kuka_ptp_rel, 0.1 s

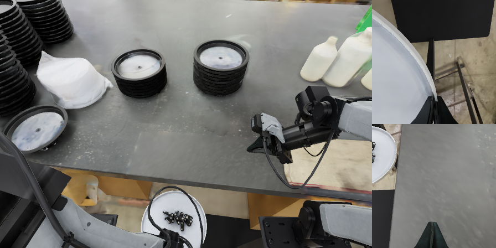R joints -1 71 39 -52 -46 -82, 195 -181 108, 8 72 -69, 99 -11 -1, 0. L joints -104 106 47 -34 0 -5, -64 53 -39, 1 6 -100, -99 17 0, 4. Camera -68 -8 577, 60 2 -80, 2 -100 -2

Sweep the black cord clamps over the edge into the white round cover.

L: PTP_REL {A1 0.19, A2 -2.59, A3 2.39, A4 -4.67, A5 -0.09, A6 0.04}
L: GRIP(0.0)
